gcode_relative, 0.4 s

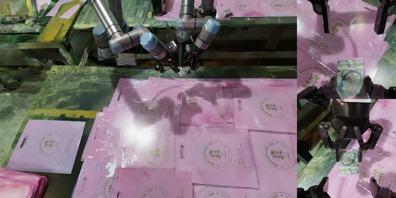R 515 93 217, -9 48 -87, 98 20 0, 76. L 501 168 159, 10 -47 -88, -98 -20 0, 57. Camera 1352 -143 1147, -58 3 -82, 20 97 -11

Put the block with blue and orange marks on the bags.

T1 G91 G1 X-4.8 Y23.7 Z-41.0 A0.0 B0.0 C0.0 S76.1
T2 G91 G1 X0.3 Y-0.2 Z0.3 A0.0 B0.0 C0.0 S16.0
